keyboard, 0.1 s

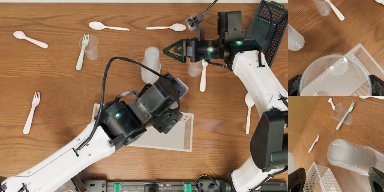R 92 685 389, -87 44 21, 48 72 51, 72. L 67 667 208, 43 79 44, 71 0 -71, 72. Camera 904, 1 94 33, 100 -1 0

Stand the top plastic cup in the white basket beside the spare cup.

R> f4 i4 q1 l1 x1 L> d5 f5 s6 k2 j2 x1
